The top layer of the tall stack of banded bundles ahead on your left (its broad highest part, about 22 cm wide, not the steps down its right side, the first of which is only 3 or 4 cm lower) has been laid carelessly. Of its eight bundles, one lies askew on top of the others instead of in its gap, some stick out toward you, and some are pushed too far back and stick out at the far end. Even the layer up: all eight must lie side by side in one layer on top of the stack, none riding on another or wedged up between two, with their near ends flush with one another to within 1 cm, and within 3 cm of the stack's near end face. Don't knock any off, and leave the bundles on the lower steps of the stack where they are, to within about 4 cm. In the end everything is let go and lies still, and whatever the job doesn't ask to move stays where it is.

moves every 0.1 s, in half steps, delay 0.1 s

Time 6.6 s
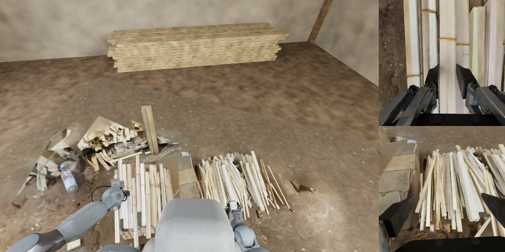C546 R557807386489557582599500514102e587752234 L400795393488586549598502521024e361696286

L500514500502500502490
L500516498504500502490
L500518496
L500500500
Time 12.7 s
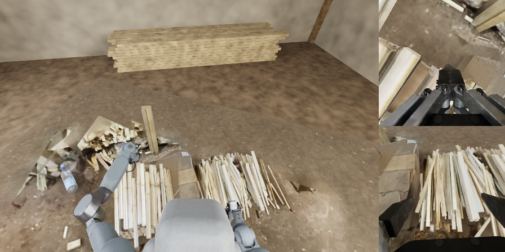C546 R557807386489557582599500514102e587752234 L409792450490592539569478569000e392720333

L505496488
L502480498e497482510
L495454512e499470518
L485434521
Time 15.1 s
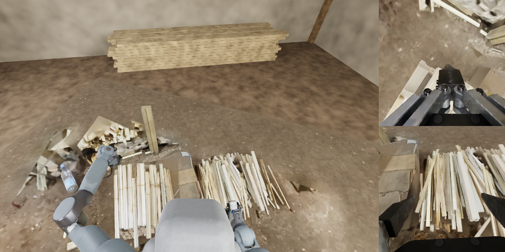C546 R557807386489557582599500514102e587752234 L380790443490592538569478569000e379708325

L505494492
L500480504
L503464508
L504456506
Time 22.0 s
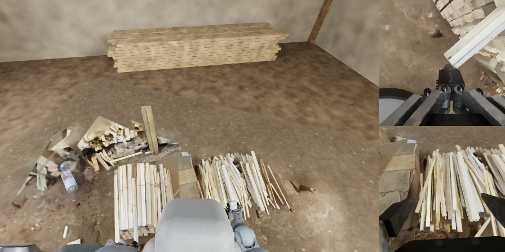C546 R557807386489557582599500514102e587752234 L427811322505595531548470583000e359678279

L479490570508498501500
L479490572508498501500
L481490569508498501500
L480490567508500501500
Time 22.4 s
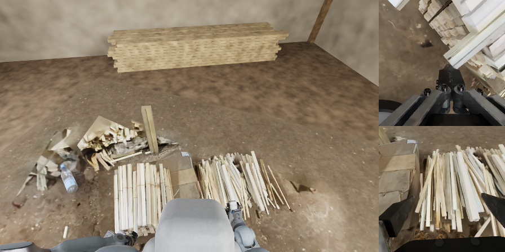C546 R557807386489557582599500514102e587752234 L424809336504593536547466582000e359678278

L484492557506500502500
L483494549506498502500
L488494537
L490496527
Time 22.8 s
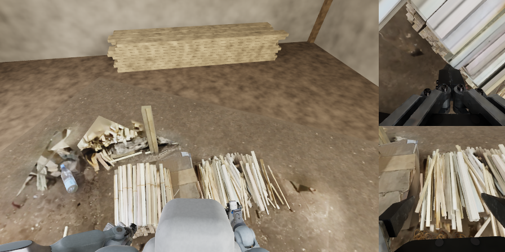C546 R557807386489557582599500514102e587752234 L422808344504592539547464581000e359679279

L484500501500498504500
L477502480498498506500
L462508446493500511500
L453510423489500515500
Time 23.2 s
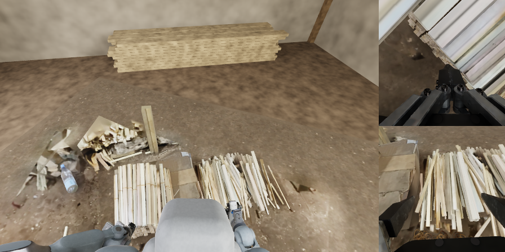C546 R557807386489557582599500514102e587752234 L419808343501592538548466581000e359678278

L446512407487498519500
L445514403487500519500
L445510424489500517500
L440506448491498517500e502474506
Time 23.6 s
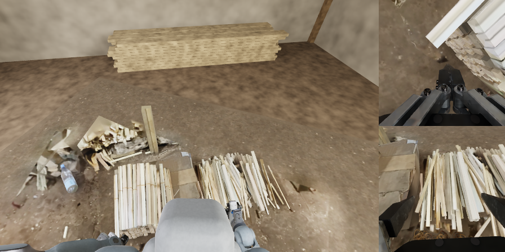C546 R557807386489557582599500514102e587752234 L407810325488594531552479583000e360672276

L453500493497498510500e502482506
L465496522500500506500
L471492548504500504500
L478490560506500504500
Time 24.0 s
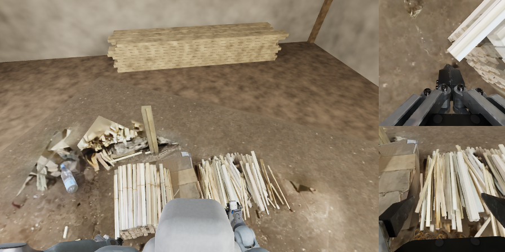C546 R557807386489557582599500514102e587752234 L400810327484594530553483583000e360669276

L478488564508500503500
L480490563508500501500
L482492553
L483492547506498502500
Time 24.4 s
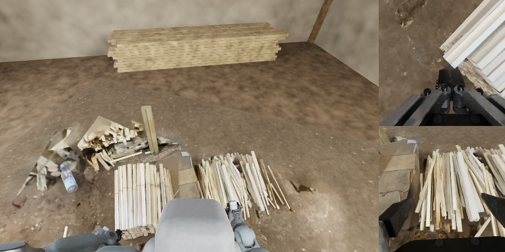C546 R557807386489557582599500514102e587752234 L398808337484593533553480582000e360671276

L488492535
L489494523
L494484504
L497474490
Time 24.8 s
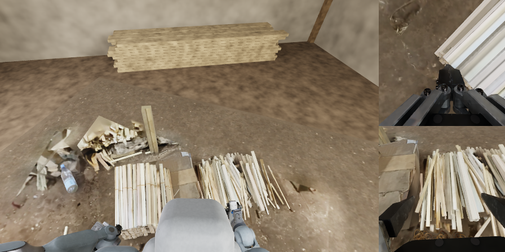C546 R557807386489557582599500514102e587752234 L396806341483592535553479582000e360669275

L511452479502500496540
L522436472501500490540
L541422485502500476540
L558416500506500466540
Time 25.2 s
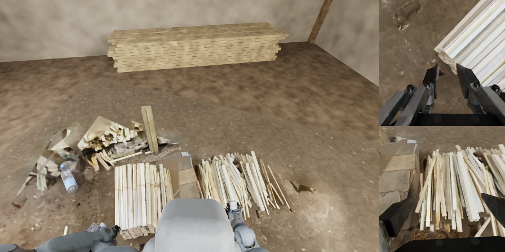C546 R557807386489557582599500514102e587752234 L400797337489593535552475582034e363659270

L551420511508500469540
L545430509506500472540
L531448508505500480533
L517462509503500488520e515494449
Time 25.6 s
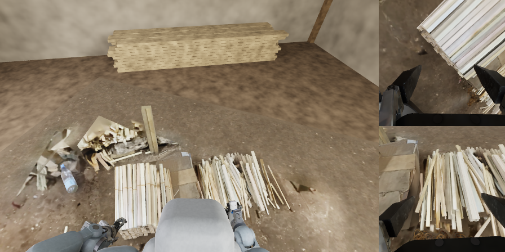C546 R557807386489557582599500514102e587752234 L411781338512591539544460580093e369645258

L510480503502500494509e506508464
L500492504
hold
hold
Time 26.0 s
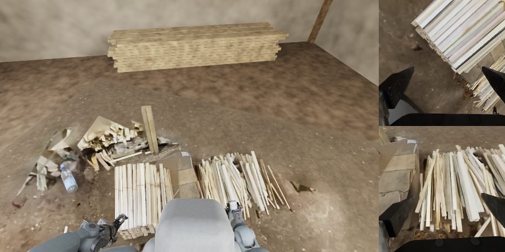C546 R557807386489557582599500514102e587752234 L413778338514591540543458580101e371644254

hold
hold
hold
hold
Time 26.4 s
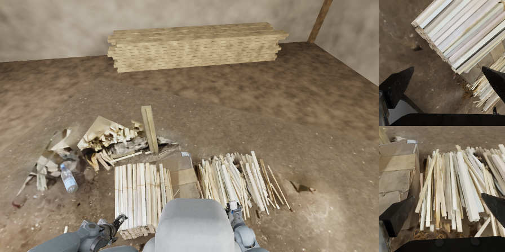C546 R557807386489557582599500514102e587752234 L413778338514591540543458580101e371644254

hold
hold
hold
hold
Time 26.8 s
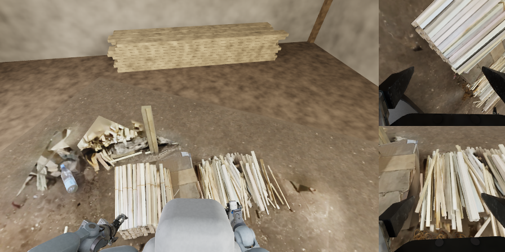C546 R557807386489557582599500514102e587752234 L413778338514591540543458580101e371644254

hold
hold
hold
hold
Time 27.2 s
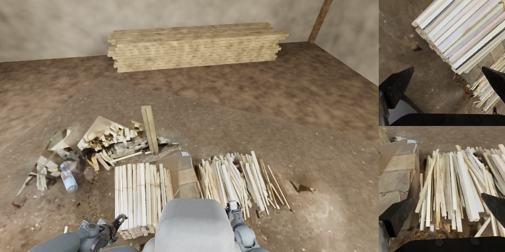C546 R557807386489557582599500514102e587752234 L413778338514591540543458580101e371644254

done
